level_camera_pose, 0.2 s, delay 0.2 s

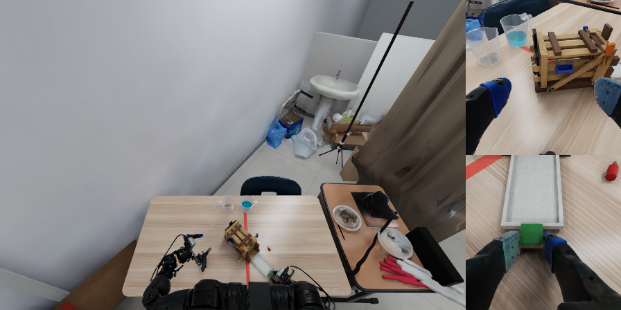R 219 1204 289, -60 52 61, 71 0 70, 20. L -133 1035 395, 80 21 57, 58 0 -81, 76. Camera 1221, 0 71 71, 100 -1 0
R555801322440552561571500570020 L467759349580521557558500419076

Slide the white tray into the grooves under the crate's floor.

R553801324441552561572500570000 L467759349580521557558500419077
